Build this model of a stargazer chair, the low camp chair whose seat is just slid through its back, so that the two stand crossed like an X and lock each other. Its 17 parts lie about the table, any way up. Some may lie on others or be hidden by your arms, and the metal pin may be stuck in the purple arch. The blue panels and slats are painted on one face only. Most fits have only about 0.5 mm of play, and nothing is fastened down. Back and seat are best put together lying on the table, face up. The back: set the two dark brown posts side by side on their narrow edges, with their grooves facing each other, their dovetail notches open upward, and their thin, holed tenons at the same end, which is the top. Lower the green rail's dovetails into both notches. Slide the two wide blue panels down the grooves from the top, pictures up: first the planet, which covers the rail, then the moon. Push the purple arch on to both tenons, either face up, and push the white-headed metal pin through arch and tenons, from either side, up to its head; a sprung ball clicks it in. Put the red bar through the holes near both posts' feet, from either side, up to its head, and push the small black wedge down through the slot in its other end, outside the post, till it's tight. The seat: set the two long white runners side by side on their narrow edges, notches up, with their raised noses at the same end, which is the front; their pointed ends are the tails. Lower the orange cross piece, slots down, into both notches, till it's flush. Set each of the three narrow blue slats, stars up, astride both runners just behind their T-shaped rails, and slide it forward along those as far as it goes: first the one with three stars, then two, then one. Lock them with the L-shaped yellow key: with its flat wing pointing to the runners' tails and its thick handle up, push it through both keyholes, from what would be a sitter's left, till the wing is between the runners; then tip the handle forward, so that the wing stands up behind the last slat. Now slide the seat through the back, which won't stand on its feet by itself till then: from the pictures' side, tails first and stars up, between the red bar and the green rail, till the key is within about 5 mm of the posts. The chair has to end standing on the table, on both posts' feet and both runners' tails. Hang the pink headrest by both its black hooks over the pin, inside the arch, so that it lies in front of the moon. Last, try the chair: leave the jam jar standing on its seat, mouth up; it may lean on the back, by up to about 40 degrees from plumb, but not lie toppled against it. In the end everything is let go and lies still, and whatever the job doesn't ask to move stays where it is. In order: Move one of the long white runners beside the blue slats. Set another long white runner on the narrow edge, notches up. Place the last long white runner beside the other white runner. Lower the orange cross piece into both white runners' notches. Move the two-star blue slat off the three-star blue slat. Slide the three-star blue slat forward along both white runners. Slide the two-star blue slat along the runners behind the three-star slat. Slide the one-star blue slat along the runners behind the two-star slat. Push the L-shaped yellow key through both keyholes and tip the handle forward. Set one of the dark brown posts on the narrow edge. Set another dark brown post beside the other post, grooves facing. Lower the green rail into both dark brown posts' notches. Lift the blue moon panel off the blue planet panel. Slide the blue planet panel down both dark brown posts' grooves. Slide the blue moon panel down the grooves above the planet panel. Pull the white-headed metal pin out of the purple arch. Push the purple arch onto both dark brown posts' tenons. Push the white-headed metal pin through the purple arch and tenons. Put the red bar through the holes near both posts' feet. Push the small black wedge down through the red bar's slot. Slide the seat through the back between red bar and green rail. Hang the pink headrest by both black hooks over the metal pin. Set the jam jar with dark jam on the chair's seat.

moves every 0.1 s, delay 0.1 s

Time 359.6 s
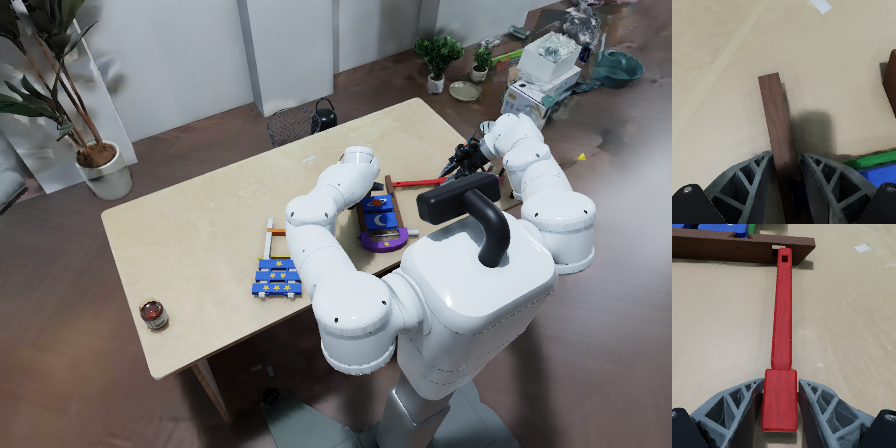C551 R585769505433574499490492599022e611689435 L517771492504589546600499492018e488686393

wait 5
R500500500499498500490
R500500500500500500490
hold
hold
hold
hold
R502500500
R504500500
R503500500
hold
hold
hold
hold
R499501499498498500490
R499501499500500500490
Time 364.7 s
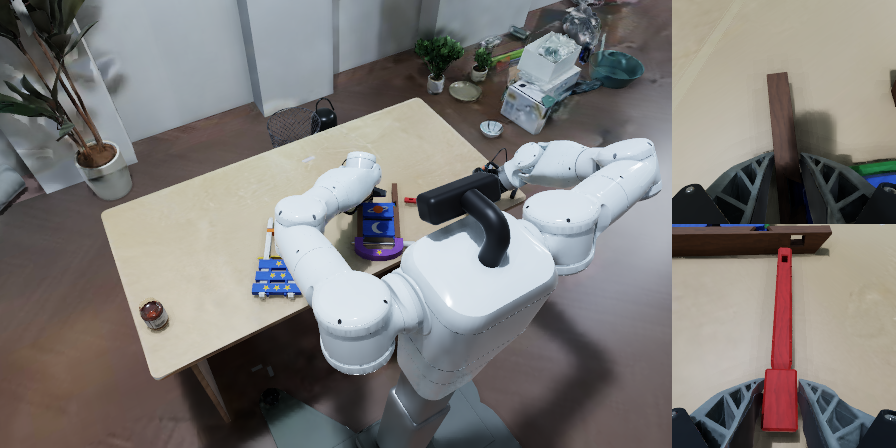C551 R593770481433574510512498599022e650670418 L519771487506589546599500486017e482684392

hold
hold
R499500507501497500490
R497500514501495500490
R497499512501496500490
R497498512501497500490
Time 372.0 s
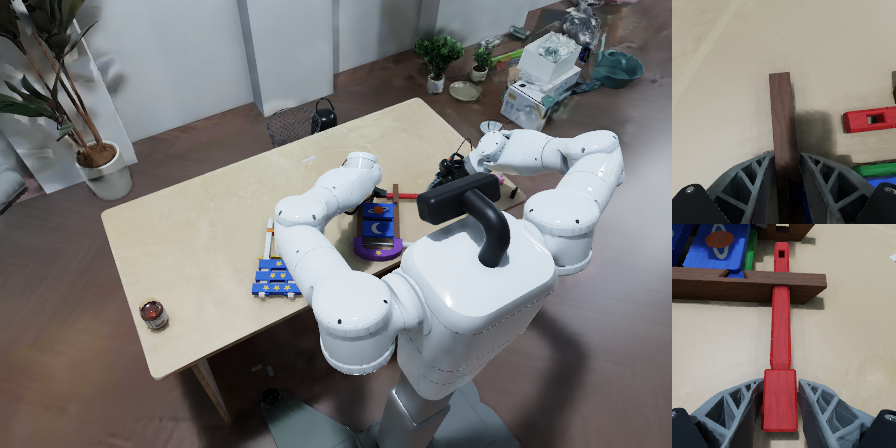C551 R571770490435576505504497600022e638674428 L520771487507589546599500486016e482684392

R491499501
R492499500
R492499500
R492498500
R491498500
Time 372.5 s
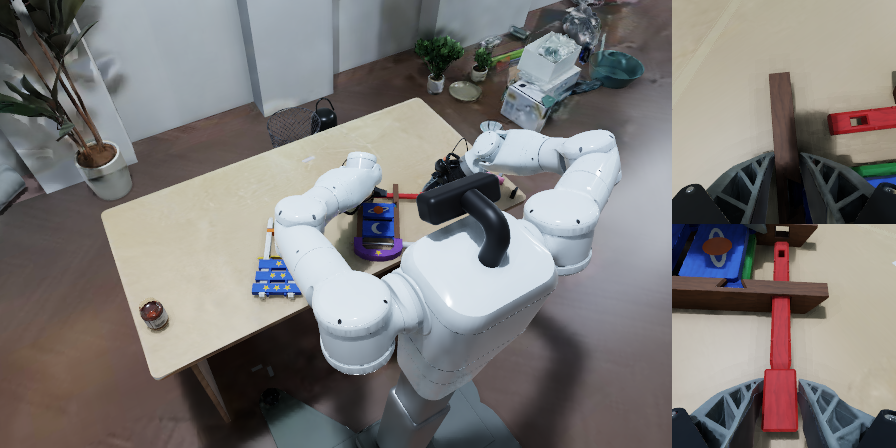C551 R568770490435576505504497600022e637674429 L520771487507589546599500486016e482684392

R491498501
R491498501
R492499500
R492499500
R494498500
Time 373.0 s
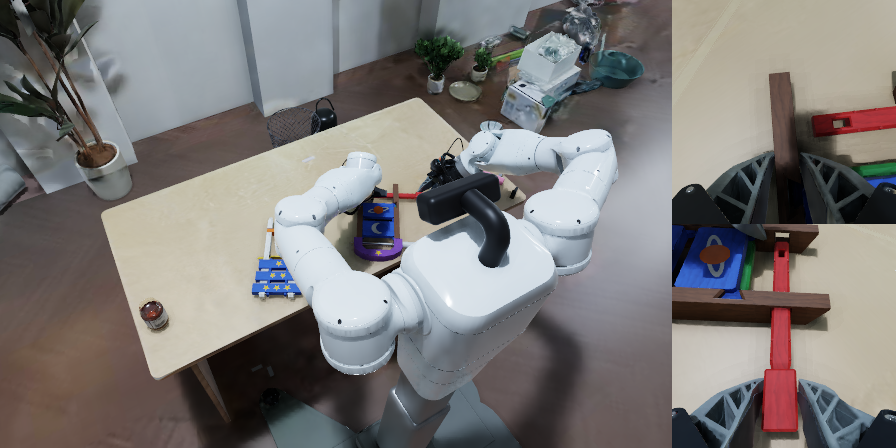C551 R564770490435576505504497600022e636675430 L520771487507589546599500486016e482684392

R496498500
R498499500
R498499500
R498499500
R498499500
R498499500
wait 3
R499499500500501499500
R498498500500501498500
R497498500
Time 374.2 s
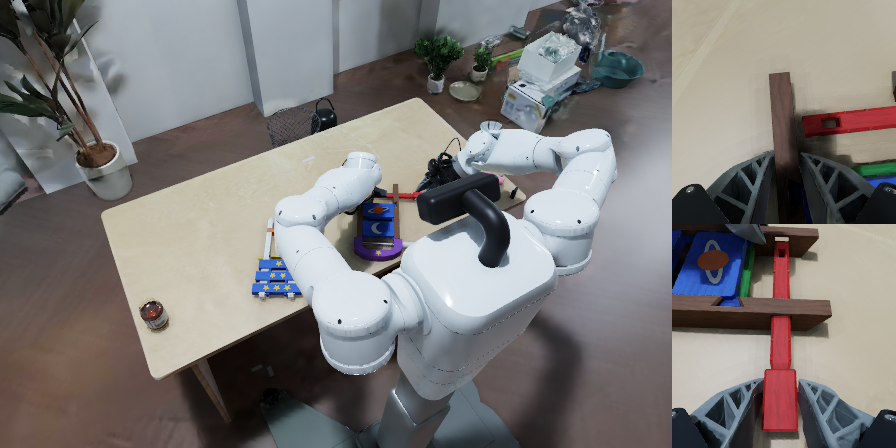C551 R563769490436576506505497600022e635675430 L520771487507589546599500486016e482684392

R497500501
R497501501
R497500501
R498500501
R497500501
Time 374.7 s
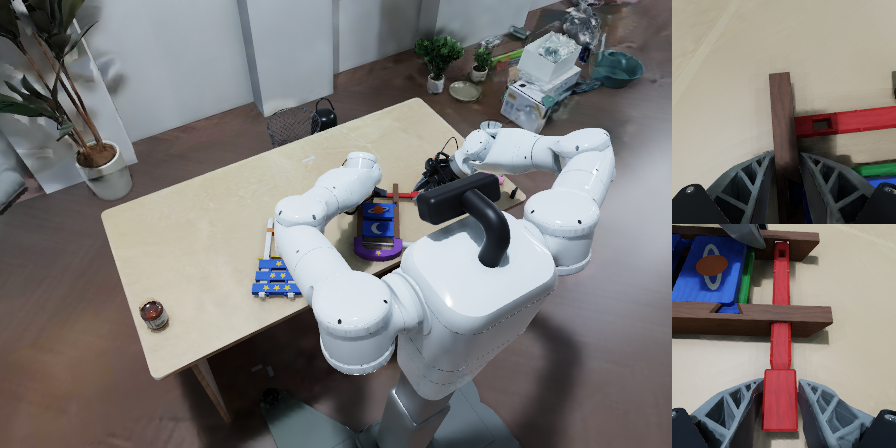C551 R562769490436577506505497600022e634674430 L520771487507589546599500486016e482684392

R495500501
R494500501
R495500501
R494500501
R493500501
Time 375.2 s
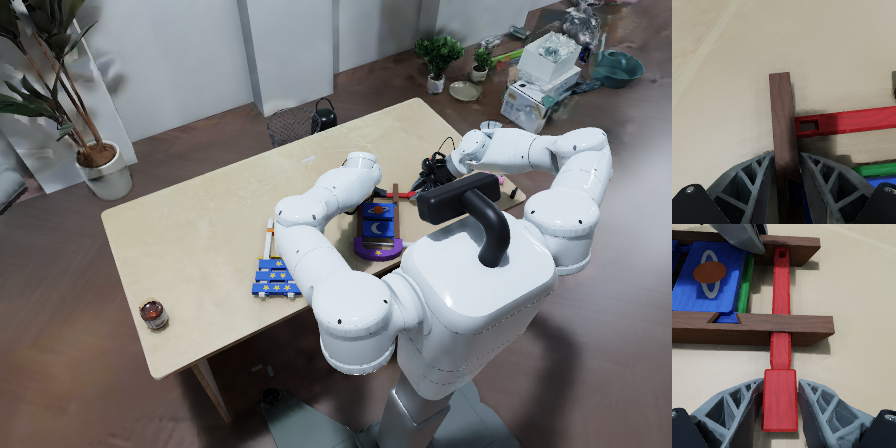C551 R559769490436577506505497600022e633675431 L520771487507589546599500486016e482684392

R495500501
R495500501
R494500501
R494500501
R495500501
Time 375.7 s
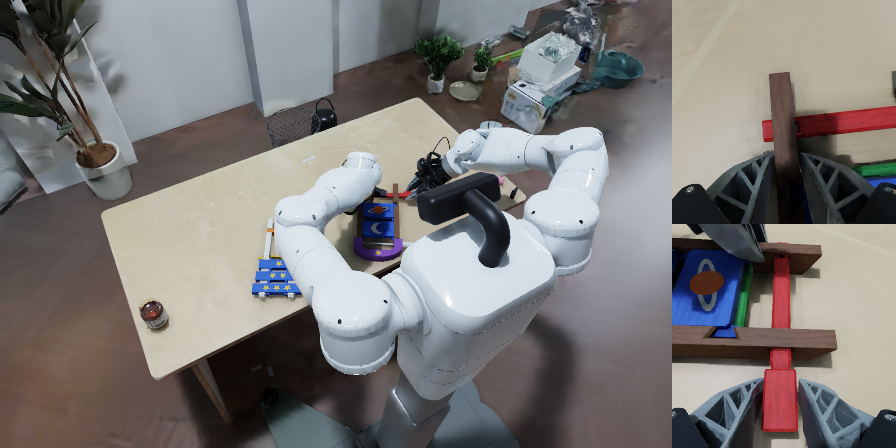C551 R555769490436577506505497600022e632675432 L520771487507589546599500486016e482684392

R494500501
R495500501
R496500501
R496500501
R497500501
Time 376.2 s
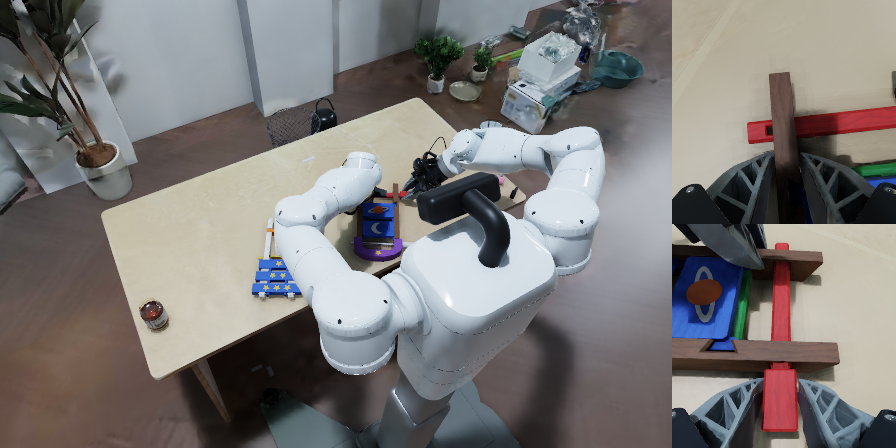C551 R553769490436577506505497600022e630675433 L520771487507589546599500486016e482684392

R497500501
R498500501
R498500501
hold
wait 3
R499500500500500500514
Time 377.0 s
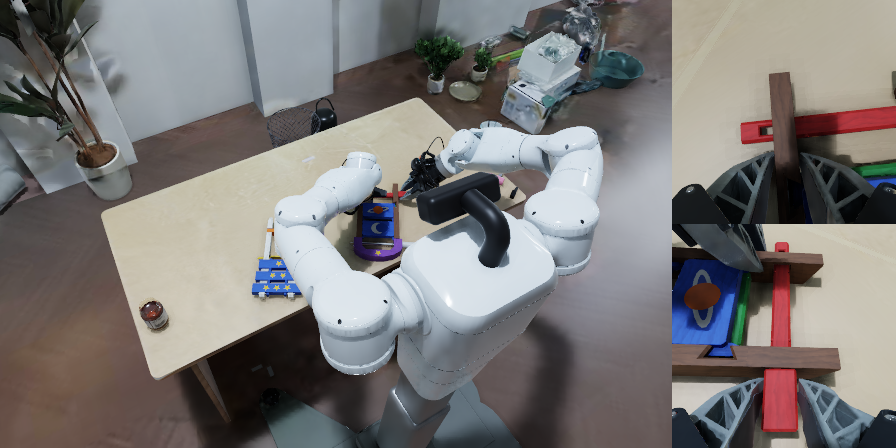C551 R552769490436577506505497600023e630676433 L520771487507589546599500486016e482684392

R499500500500500500509
R501500500
R502501499
R502501499
R502502499
R502501499
R502501499
hold
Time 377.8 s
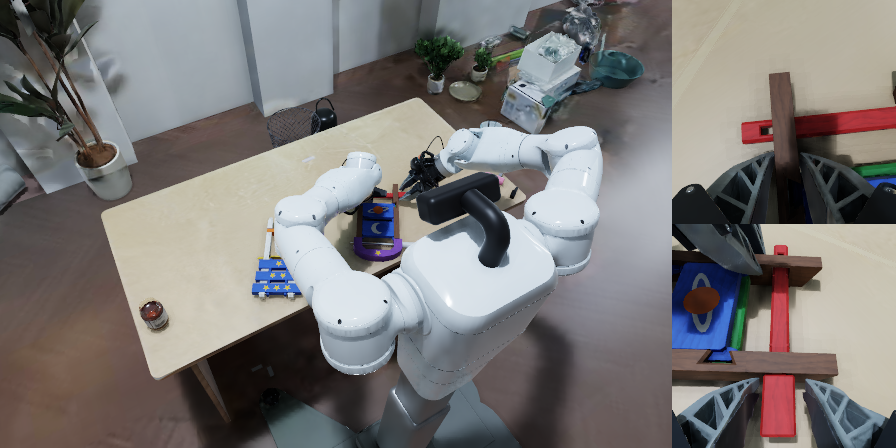C551 R552769491436577506505496600031e630675433 L520771487507589546599500486016e482684392

hold
hold
R506492500501499499500
R512484500502497498500
R526476503505493494522
R537474503507490491522
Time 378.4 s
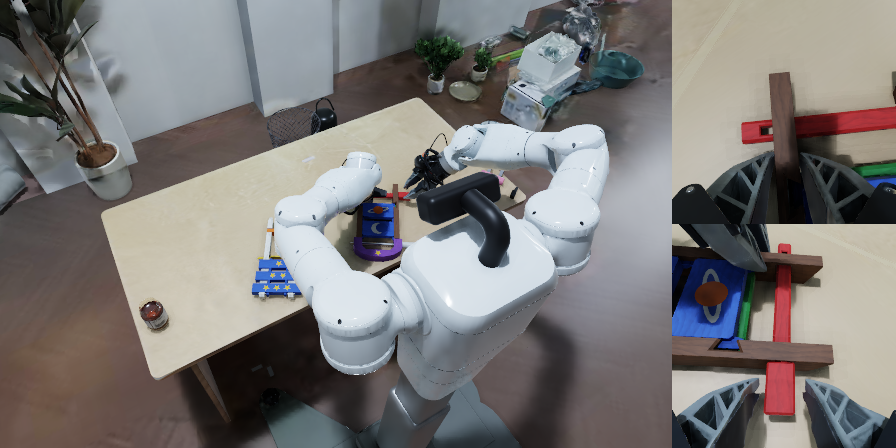C551 R558765490440580504498493600040e634672431 L520771487507589546599500486016e482684392

R549481506510486489513
R557490505511482487500
R562495505509482486500
R562495506509482486500
R563496507508481486500
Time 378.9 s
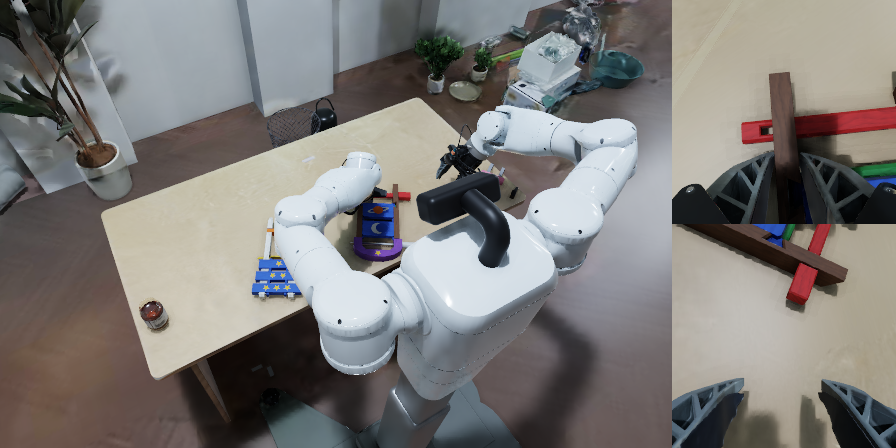C551 R588760492460592503463481591053e642665426 L520771487507589546599500486016e482684392

R563496507507480486500e512500490
R563496507506480487500e510502491
R562497505504481487500
R561497505503481487500
R559496506503481487500
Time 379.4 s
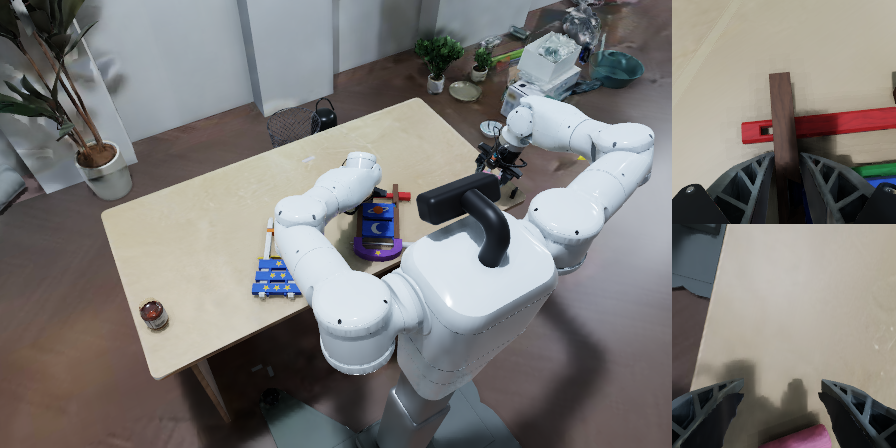C551 R621758494484599501427488567053e647664422 L520771487507589546599500486016e482684392

R551502505502484489500
R540507504500487492500
R528510502499491494500
R519511501500494495500
R509507500500497497500
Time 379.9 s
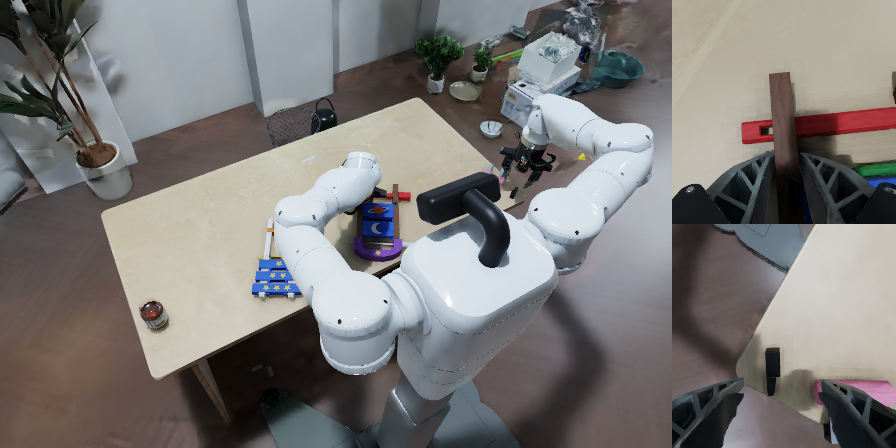C551 R640761496499600501413499549053e647665422 L520771487507589546599500486016e482684392

R502503499
hold
hold
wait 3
R499509500500499501482
R499516500500499501482
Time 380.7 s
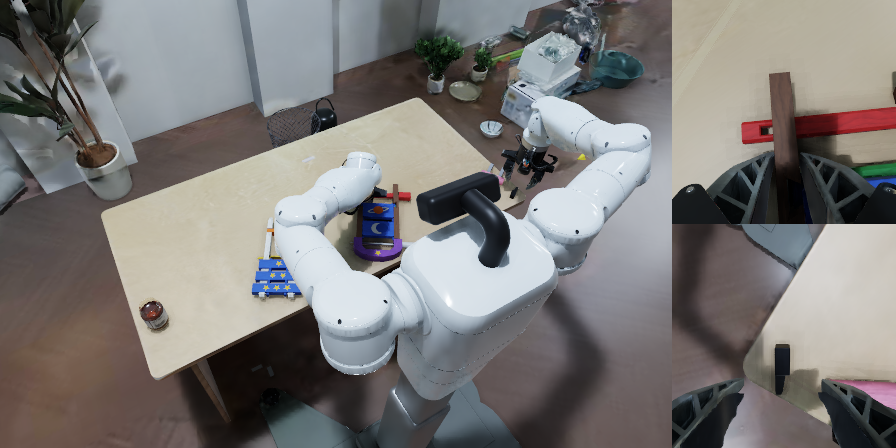C551 R640764496499600501412499548041e645666423 L520771487507589546599500486016e482684392

R501518499499499499490
R501512500
R501509500
R501509499
R501509499
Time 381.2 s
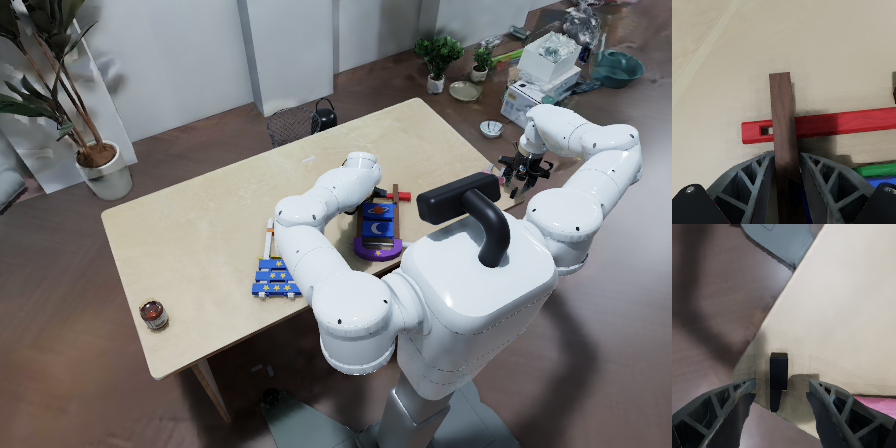C551 R640769496500600500412499547036e643668425 L520771487507589546599500486016e482684392

R501507500
R501507500
R501507500
R501506500
R501503500500500500464
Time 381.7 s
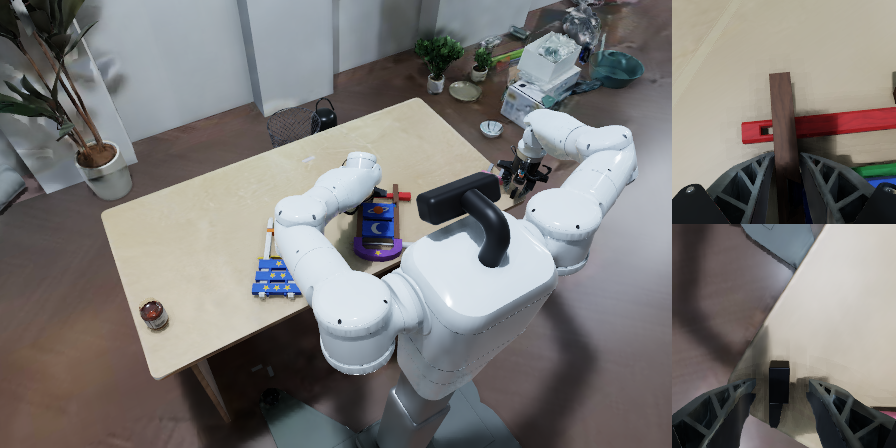C551 R640773496500600500412500547036e642669426 L520771487507589546599500486016e482684392

R501501500500500500464
R501500500500500500479
R500500500500500500487
R500501500500500500487
R500501500500500500487
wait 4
L500500500500501500514
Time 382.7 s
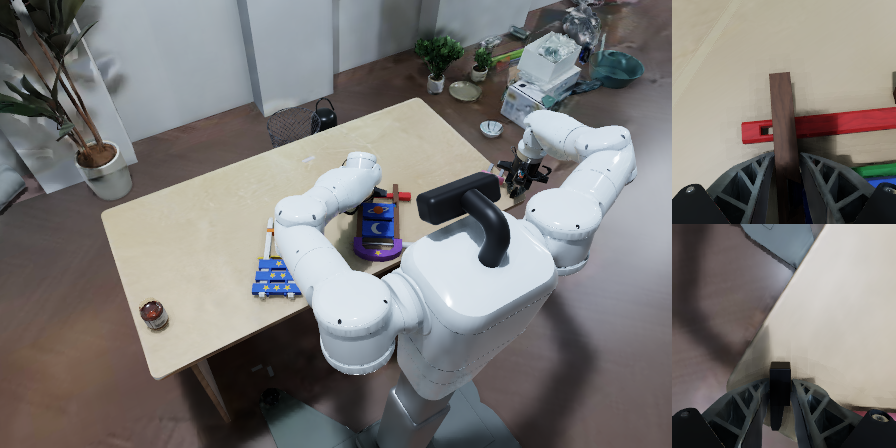C551 R641773496499600500412499548013e642670426 L520771487507589546599500486016e482684392

L500500500500501500511
L499500501500500500508
L498499501
L499499501
hold
R498496499 L499493499500498499500
R495491498 L499488498501497498500
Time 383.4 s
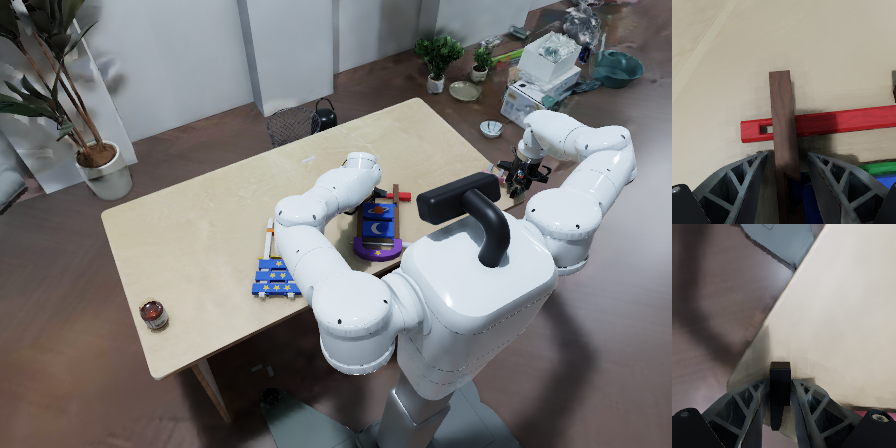C551 R641773495500600500412500547013e642669426 L520770486507589545599499487027e480684391

R490483498499499502490 L499483495502494495517
R486478498498499503490 L498480492503491494517
R477477496498499504490 L498482489504487490510
R470479493497498505490 L499487486505483487500
R460483490496497506490 L497490482505481485500e475523472
